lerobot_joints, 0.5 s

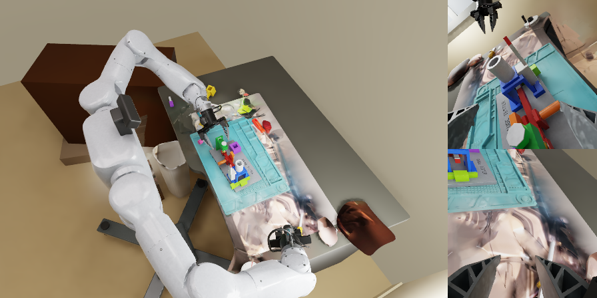R joints -2 -10 -32 -75 53 -22 47, 432 -367 108, 44 63 -64, 89 -40 22, 33. L joints -12 -36 53 -96 -33 -40 -15, 379 82 126, 6 -89 -46, -82 21 -53, 82. Camera 68 -577 1118, 26 51 -82, 89 -45 0
{"right_j1.pos": -1.8, "right_j2.pos": -10.4, "right_j3.pos": -31.8, "right_j4.pos": -74.8, "right_j5.pos": 53.2, "right_j6.pos": -22.0, "right_j7.pos": 46.8, "right_grip.pos": 40, "left_j1.pos": -11.6, "left_j2.pos": -35.9, "left_j3.pos": 53.1, "left_j4.pos": -95.7, "left_j5.pos": -32.8, "left_j6.pos": -40.5, "left_j7.pos": -15.0, "left_grip.pos": 99}

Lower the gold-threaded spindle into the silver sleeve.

{"right_j1.pos": -13.7, "right_j2.pos": -17.4, "right_j3.pos": -33.5, "right_j4.pos": -57.7, "right_j5.pos": 77.2, "right_j6.pos": -25.8, "right_j7.pos": 50.9, "right_grip.pos": 41, "left_j1.pos": -11.6, "left_j2.pos": -35.9, "left_j3.pos": 53.1, "left_j4.pos": -95.7, "left_j5.pos": -32.8, "left_j6.pos": -40.5, "left_j7.pos": -15.0, "left_grip.pos": 100}
